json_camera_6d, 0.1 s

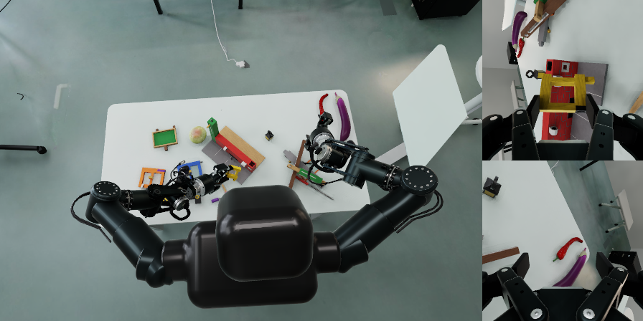R 285 -135 1086, 4 -45 89, 41 -80 -43, 87. L -52 51 1144, 66 -29 70, -32 73 61, 59. Camera 1214, -1 -31 -95
{"right": {"position": [0.285, -0.135, 1.086], "rotation": [-0.911, -0.384, -0.151, 0.410, -0.804, -0.431], "gripper": 0.087}, "left": {"position": [-0.052, 0.051, 1.144], "rotation": [0.685, 0.619, -0.384, -0.318, 0.728, 0.607], "gripper": 0.059}}

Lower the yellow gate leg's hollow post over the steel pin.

{"right": {"position": [0.285, -0.135, 1.086], "rotation": [-0.911, -0.383, -0.151, 0.409, -0.804, -0.432], "gripper": 0.087}, "left": {"position": [-0.056, 0.045, 1.144], "rotation": [0.640, 0.699, -0.319, -0.387, 0.652, 0.651], "gripper": 0.019}}
